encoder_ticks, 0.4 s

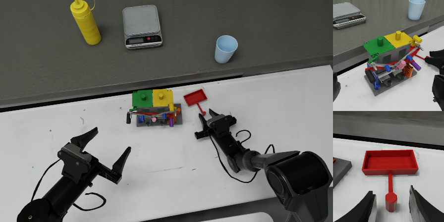R joints 12 119 -37 -3 -55 1, 439 -191 25, 89 23 -39, 25 -97 -1, 34. L joints -15 67 -38 82 -25 -73, 321 127 240, 73 -58 -36, -62 -79 0, 98. Camera 161 1 794, 38 -5 -92, -14 -99 0
2185,3407,1622,2019,1417,2058,34,1880,2814,1618,2978,1768,1213,98

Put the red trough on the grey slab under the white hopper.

2191,3426,1598,2020,1419,2055,33,1880,2814,1618,2978,1768,1213,99
